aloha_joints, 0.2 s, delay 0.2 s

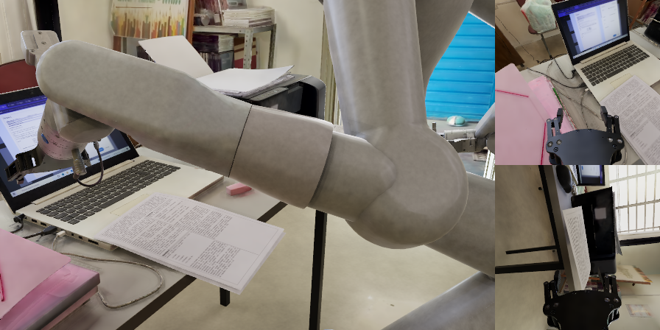R joints -58 2 37 -83 -103 -47 -62, 105 -373 52, 96 22 -17, 18 -6 98, 71. L joints 24 29 -44 -110 -6 36 -64, 362 436 191, 76 -29 -58, -38 -93 -2, 71. Camera -229 812 443, 51 -78 -36, -84 -55 0
[0.411, 0.512, -0.763, -1.915, -0.103, 0.627, -1.115, 1.00, -1.013, 0.031, 0.652, -1.453, -1.800, -0.818, -1.079, 1.00]

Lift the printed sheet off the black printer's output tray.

[0.411, 0.512, -0.763, -1.915, -0.103, 0.627, -1.115, 1.00, -0.934, 0.089, 0.539, -1.391, -1.775, -0.654, -1.108, 0.59]
